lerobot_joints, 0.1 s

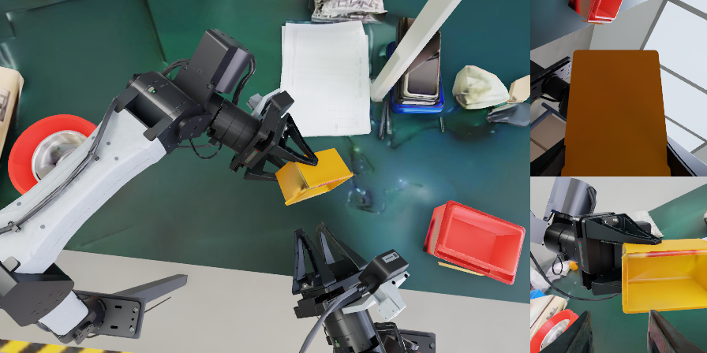R joints 69 40 33 1 42 36, 199 -101 309, 89 45 -7, 35 -77 -54, 36. L joints -34 116 110 -51 66 -61, 300 -75 279, -33 -88 -34, 31 -44 84, 53. Camera 176 -39 750, 21 2 -98, 11 -99 0
{"right_j1.pos": 69.3, "right_j2.pos": 40.1, "right_j3.pos": 33.4, "right_j4.pos": 1.4, "right_j5.pos": 42.4, "right_j6.pos": 36.4, "right_grip.pos": 37, "left_j1.pos": -33.6, "left_j2.pos": 116.0, "left_j3.pos": 110.2, "left_j4.pos": -51.4, "left_j5.pos": 66.4, "left_j6.pos": -61.4, "left_grip.pos": 54}

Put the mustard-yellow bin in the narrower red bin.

{"right_j1.pos": 63.0, "right_j2.pos": 46.1, "right_j3.pos": 33.9, "right_j4.pos": 6.8, "right_j5.pos": 36.0, "right_j6.pos": 35.6, "right_grip.pos": 38, "left_j1.pos": -33.6, "left_j2.pos": 116.0, "left_j3.pos": 110.2, "left_j4.pos": -51.5, "left_j5.pos": 66.4, "left_j6.pos": -61.4, "left_grip.pos": 13}
